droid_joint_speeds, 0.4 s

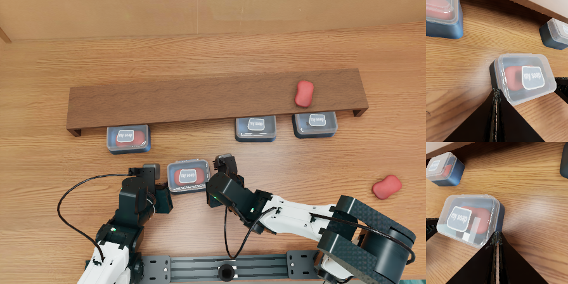R joints 58 94 33 11 12 43, 228 34 33, 52 41 -75, 26 -91 -32, 0. L joints -13 48 6 -4 10 -19, 217 170 39, 61 -32 -72, -10 -94 33, 0. Camera 20 36 903, 35 -1 -94, -3 -100 -1

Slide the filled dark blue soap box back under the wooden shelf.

[-0.15, 0.05, 0.04, 0.01, -0.09, -0.11, 1.00, 0.00, 0.37, 0.10, 0.26, -0.03, 0.00, 1.00]
